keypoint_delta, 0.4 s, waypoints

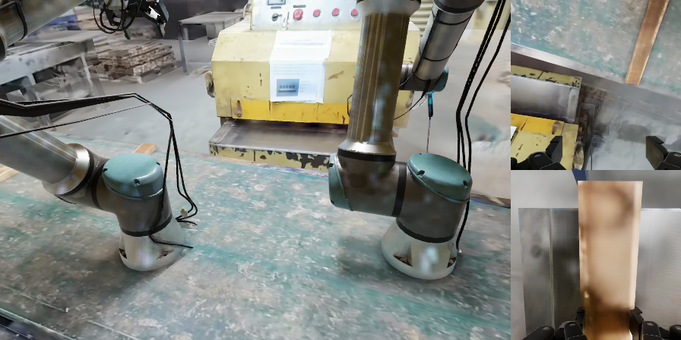R 387 530 1116, 3 99 15, -97 0 23, 48. L -301 141 961, 5 87 49, -100 2 5, 88. Camera 560, -2 51 86, 100 4 0

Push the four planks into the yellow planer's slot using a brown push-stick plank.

R471486383461501508540501489
